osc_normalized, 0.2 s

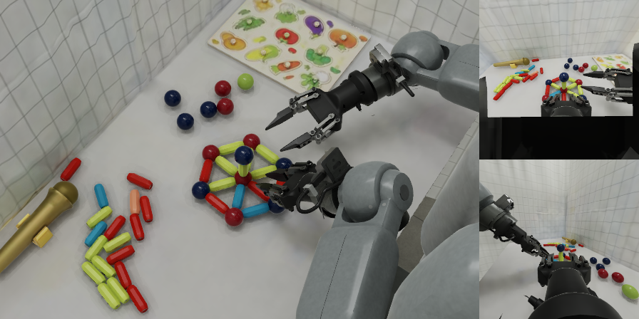R 389 -79 110, 40 90 -18, 92 -40 5, 52. L 367 -8 71, 73 -6 -68, -9 -100 -1, 29. Camera 80 458 1041, 31 -42 -85, -80 -59 0

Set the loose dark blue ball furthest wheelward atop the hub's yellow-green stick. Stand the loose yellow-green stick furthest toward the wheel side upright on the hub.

done
